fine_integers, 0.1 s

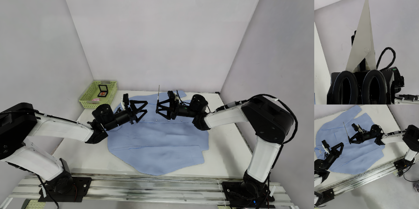R 284 -2 231, 3 100 9, -31 -7 95, 64. L 273 67 241, 52 -85 9, -32 -9 94, 83. Camera -172 4 652, 75 1 -66, 2 -100 2
28369,-166,23145,-2689,19517,21157,6382,27310,6696,24093,15081,1636,7103,8266

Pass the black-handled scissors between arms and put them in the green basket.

28336,-196,23304,-2708,19502,21154,5736,27227,6642,23706,15142,1657,7008,8334
